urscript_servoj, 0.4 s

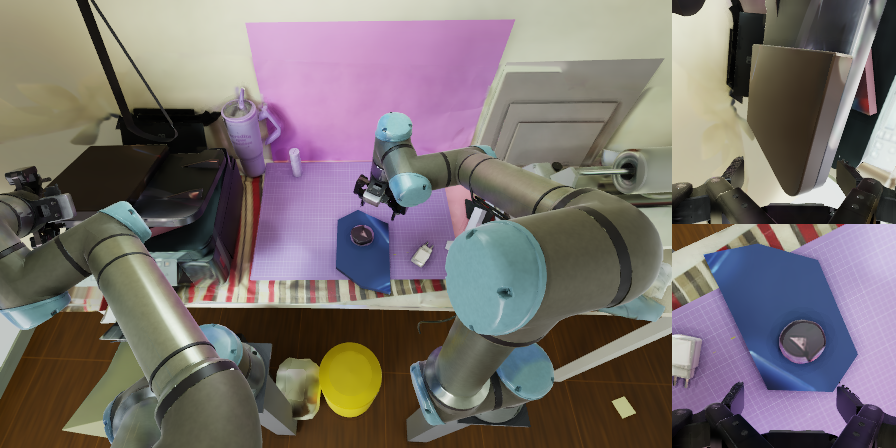R joints 105 -84 117 -125 -89 41, 430 -44 118, 3 4 -100, 43 90 5, 88. L joints 134 -124 131 -144 -104 -70, 243 639 369, 67 32 -67, -65 -18 -73, 88. Camera -192 32 974, 55 4 -83, 5 -100 -2
servoj([1.8320, -1.4651, 2.0385, -2.1876, -1.5487, 0.7143]) # right
rq_move(0) # right
servoj([2.3377, -2.1673, 2.2889, -2.5125, -1.8131, -1.2167]) # left
rq_move(0) # left

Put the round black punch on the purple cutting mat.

servoj([1.9487, -1.3816, 2.0547, -2.2460, -1.5823, 0.8786]) # right
